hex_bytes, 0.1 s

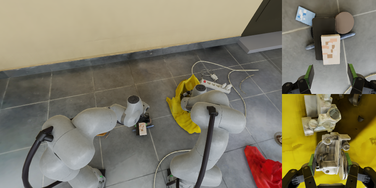R 476 1171 655, 14 99 6, 89 -15 43, 63. L 31 1091 476, 15 99 -2, 99 -15 8, 74. Camera 1224, 2 82 57, 100 -3 0

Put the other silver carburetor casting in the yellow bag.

8008008008008008001F4800800800800800800265
